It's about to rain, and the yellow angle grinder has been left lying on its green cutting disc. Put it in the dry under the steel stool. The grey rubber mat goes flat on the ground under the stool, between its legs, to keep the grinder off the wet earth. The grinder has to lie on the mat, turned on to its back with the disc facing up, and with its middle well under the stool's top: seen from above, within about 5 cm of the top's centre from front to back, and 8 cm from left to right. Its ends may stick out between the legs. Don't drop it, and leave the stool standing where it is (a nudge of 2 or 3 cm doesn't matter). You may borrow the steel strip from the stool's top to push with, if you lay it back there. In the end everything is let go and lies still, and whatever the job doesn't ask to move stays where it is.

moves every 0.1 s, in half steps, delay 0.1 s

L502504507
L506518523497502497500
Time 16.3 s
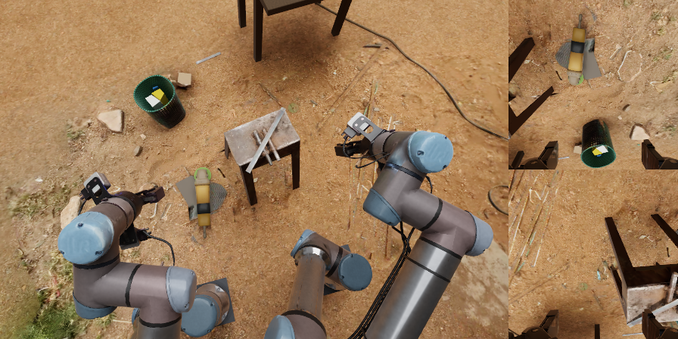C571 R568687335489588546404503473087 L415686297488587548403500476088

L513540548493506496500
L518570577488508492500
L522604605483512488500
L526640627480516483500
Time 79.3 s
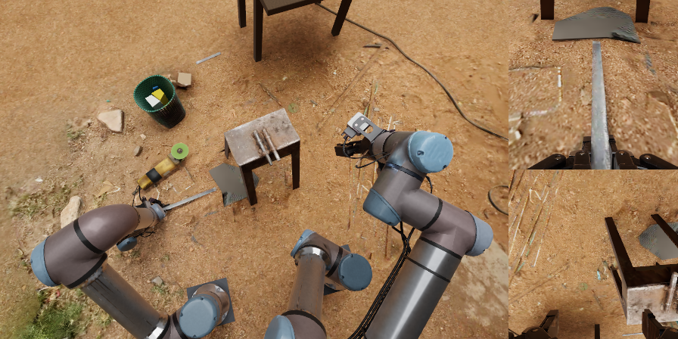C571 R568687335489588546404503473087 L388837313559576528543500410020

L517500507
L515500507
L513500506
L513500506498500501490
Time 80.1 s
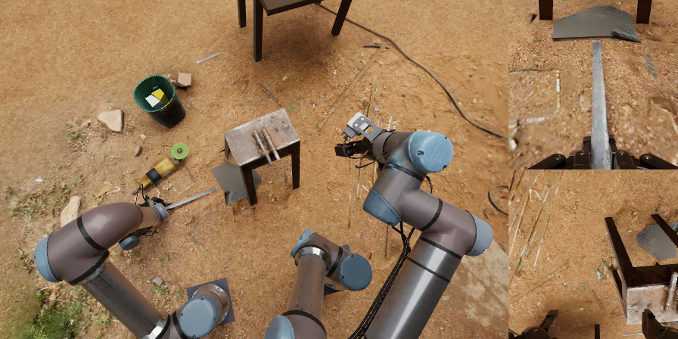C571 R568687335489588546404503473087 L390838314558576528543499410020

L509498505
L509498505
L509498505
L509498505
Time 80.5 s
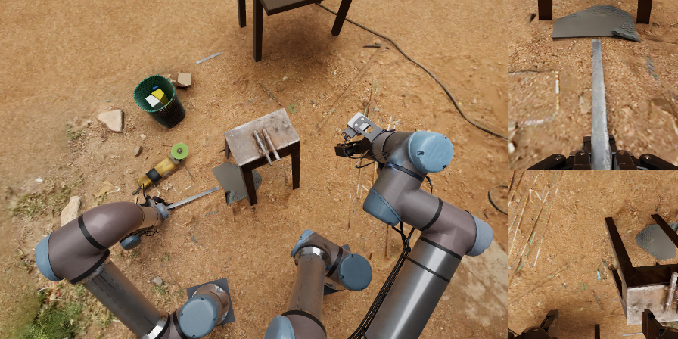C571 R568687335489588546404503473087 L391838314558576527543499410020

L509498505
L509498505
L507498504
L506498502
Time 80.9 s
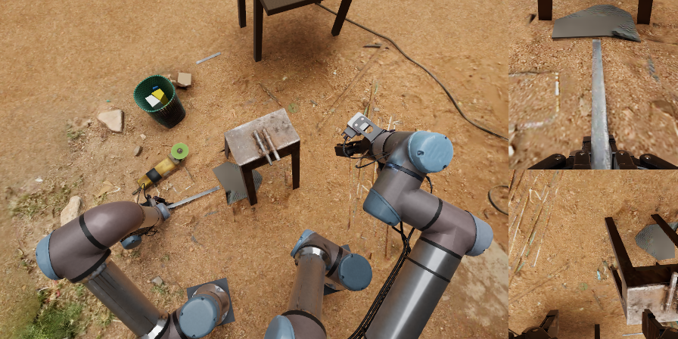C571 R568687335489588546404503473087 L392838315558577527543499410020

L504498501
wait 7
L508502507499500502490
L519502514499502504490
L528504519
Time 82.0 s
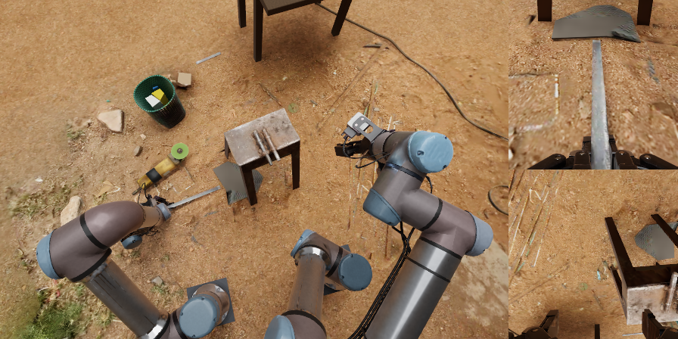C571 R568687335489588546404503473087 L393837315558577527543499410020

L535504523498502506490
L539506524498502506490
L540506525498502508490
L533506521498502506490
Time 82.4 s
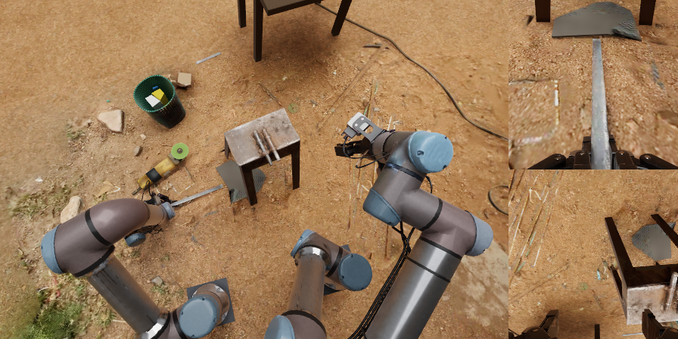C571 R568687335489588546404503473087 L397838318557578527542500409020

L533506521
L536506519
L538506520497502503490
L542508521
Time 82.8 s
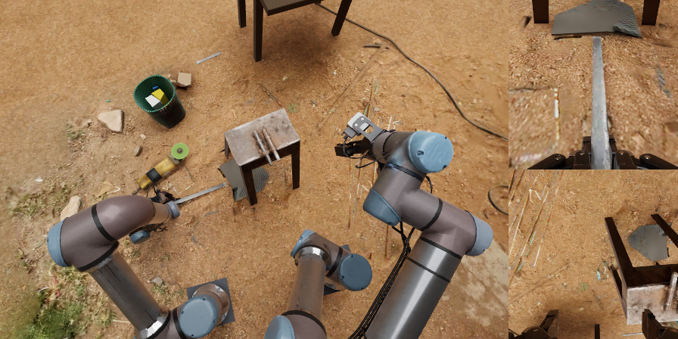C571 R568687335489588546404503473087 L401838321555579526542501409020

L542508521
L544508522498502501490
L536508517
L536508517
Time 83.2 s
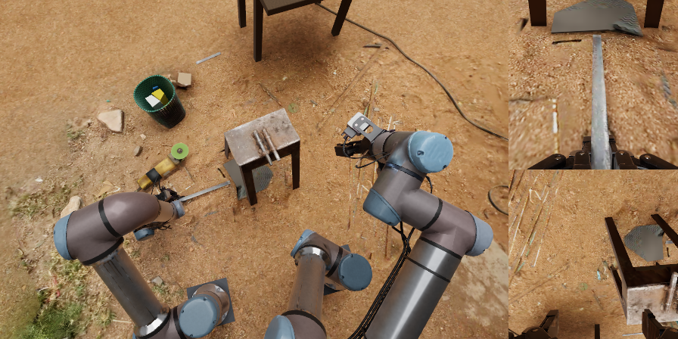C571 R568687335489588546404503473087 L406838324555580525541500409020

L536508517499502502490
L538508520
L540508521
L540506519
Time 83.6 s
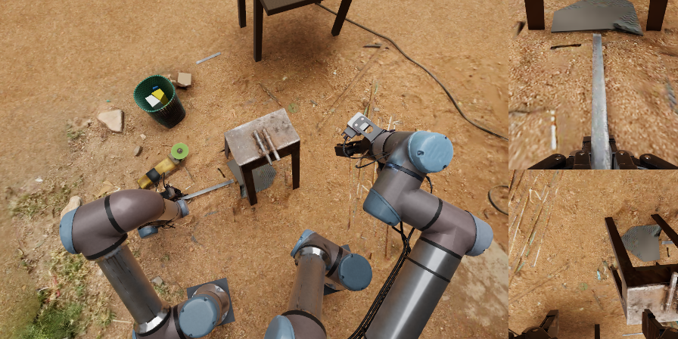C571 R568687335489588546404503473087 L411838327554580525540500409020

L540506519498502501490
L537506516
L535506515
L531506514
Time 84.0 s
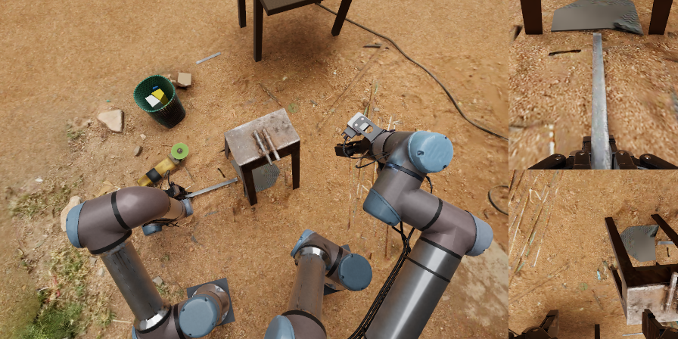C571 R568687335489588546404503473087 L415839329554581524540500408020

L528506511
L524506510
L522506509
L521506506
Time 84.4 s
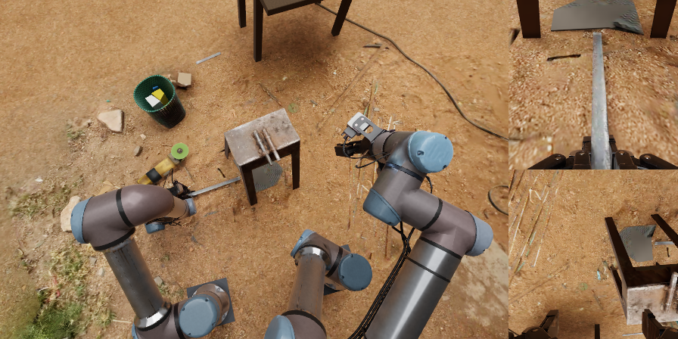C571 R568687335489588546404503473087 L418839331554581524540500408020

L519506506499502502490
L517506505
L515506505
L513506504
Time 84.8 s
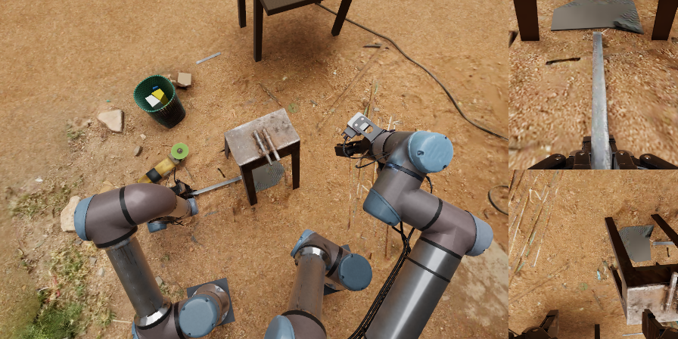C571 R568687335489588546404503473087 L421839332554581523539500408020

L511506504
L510506503
L510506503
L510506501
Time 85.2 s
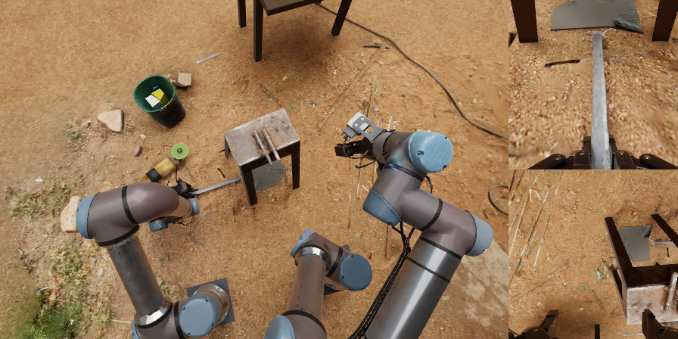C571 R568687335489588546404503473087 L422839332554581523539500408020

L508506502
L508504502
L508504502
L508504502
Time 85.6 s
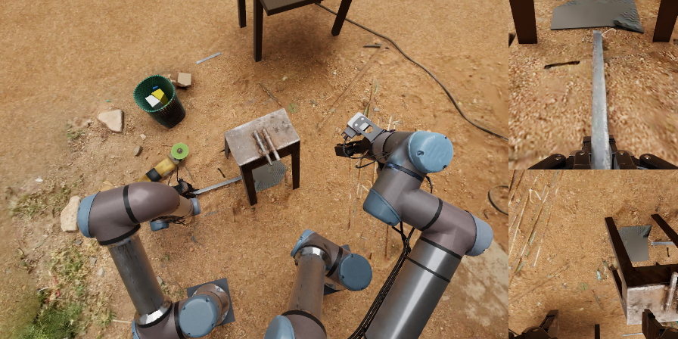C571 R568687335489588546404503473087 L423839333554581523539500408020

L508504502
L508506500
L508506500
L508506500
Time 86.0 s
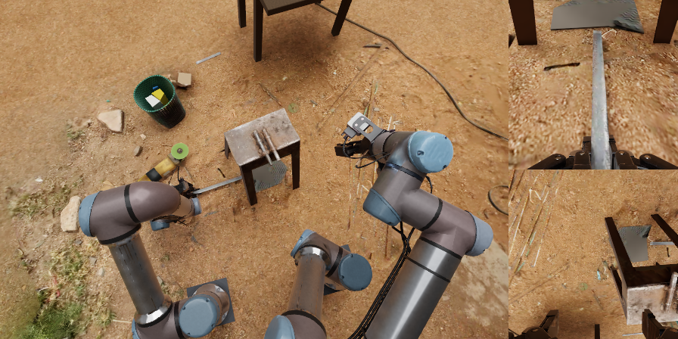C571 R568687335489588546404503473087 L424839333554581523539501408020

L506506500
L504504499
L502504499
L502504499
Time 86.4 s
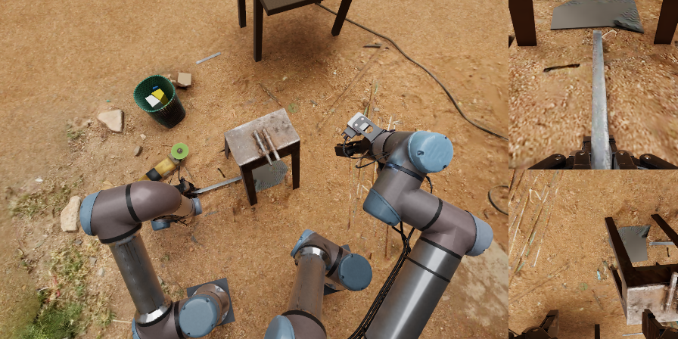C571 R568687335489588546404503473087 L425839334554581523539501408020

L501504498
L501504498
hold
hold
hold
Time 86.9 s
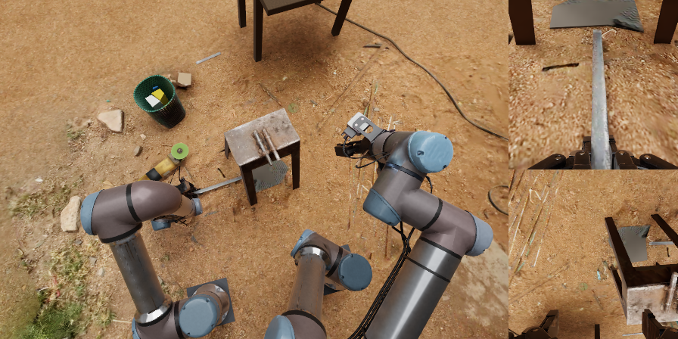C571 R568687335489588546404503473087 L425840333554581523539500408020

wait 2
L490490497501500498490
L483482495502500494490
L476474490502500492490
L469466491505500489490
L468464490505500489490
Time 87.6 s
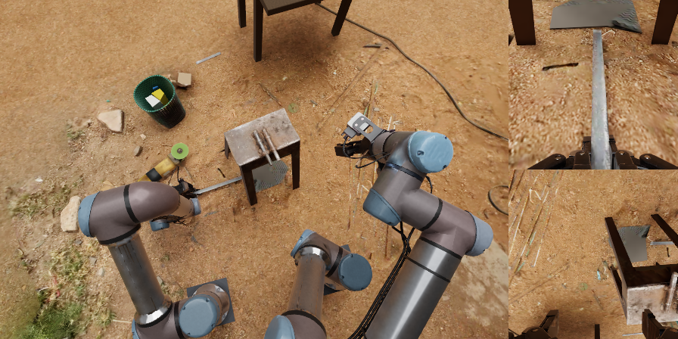C571 R568687335489588546404503473087 L423838332556580523539500408020

L466464489505500489490
L466464489505500489490
L464462489505500489490
L473470492505500491490
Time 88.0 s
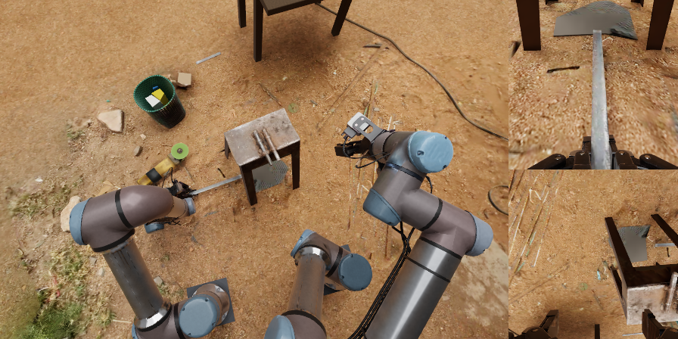C571 R568687335489588546404503473087 L419835331559577524539500408020

L480478496504500493490
L488486498
L494492500
L496494501
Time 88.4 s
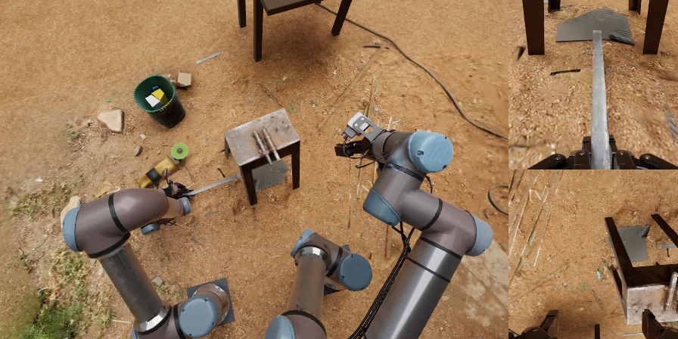C571 R568687335489588546404503473087 L417832330561575525539500408020

L498494501
L498496501
L498496501
hold
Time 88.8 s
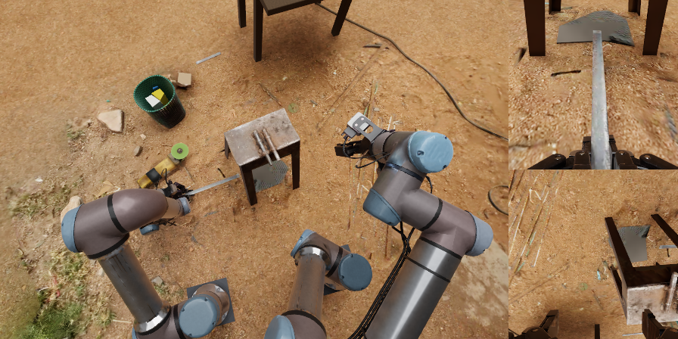C571 R568687335489588546404503473087 L417832330562574526539500408020

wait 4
L497494503501500504490
L484472510505500512490
L467438519511498524490
L447394530522494538490
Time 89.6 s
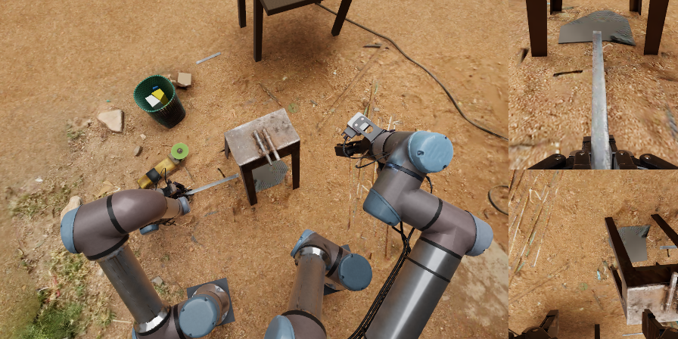C571 R568687335489588546404503473087 L415830331559576527539502408020

L424346537530490553490
L405296538541484565490
L389252533549476574490
L411296523541480559490
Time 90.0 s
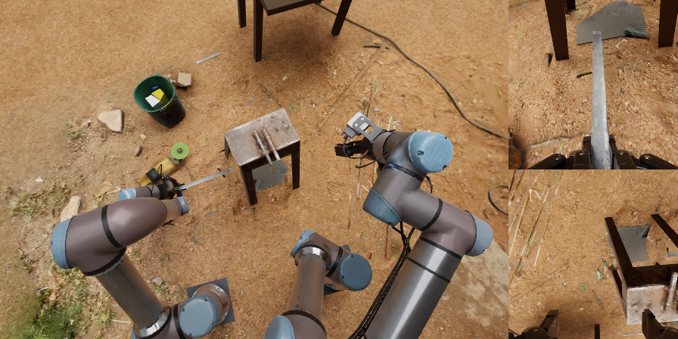C571 R568687335489588546404503473087 L406810336540583540540524411020

L405270510544474560490
L402244493550468561490
L422292489542472548490
L417262470549466553490
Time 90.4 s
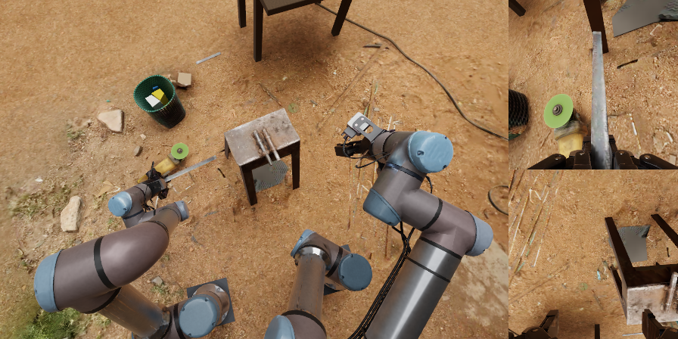C571 R568687335489588546404503473087 L394782337513580559539550423020

L418246448553462552490
L437296453544468541490
L436282434548464540490
L441286419550464536490
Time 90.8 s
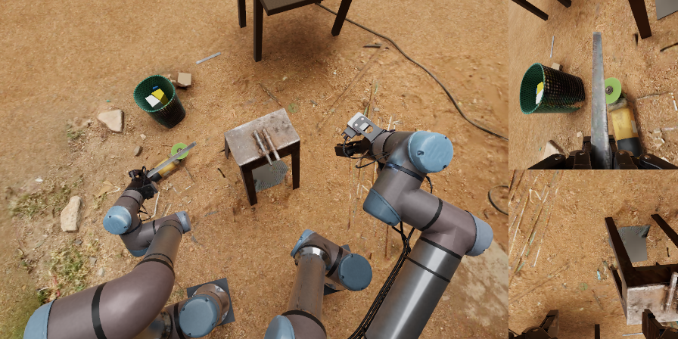C571 R568687335489588546404503473087 L385755332489567573537571440020

L443290405551464532490
L452310406548466527490
L464354420538474520490
L478406443526482512490
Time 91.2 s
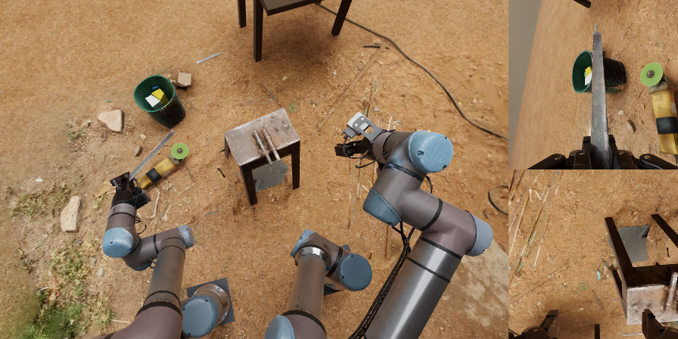C571 R568687335489588546404503473087 L378730322470548582534586462020

L488446465515490507490
L495474482507494504490
L499488491
L499496496
